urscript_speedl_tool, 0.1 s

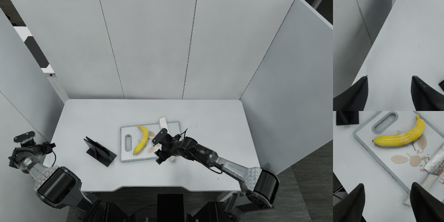R -12 821 363, -45 83 34, 59 -2 81, 49. L -562 859 376, -23 83 51, 90 -1 43, 49. Camera 1050, 1 82 57, 100 -2 0

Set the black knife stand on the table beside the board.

speedl(in_tool([-0.081, 0.089, -0.071, -0.10, 0.07, 0.19]), a=5) # right
rq_move(126) # right
speedl(in_tool([0.000, 0.000, 0.000, 0.00, 0.00, 0.00]), a=5) # left
rq_move(128) # left
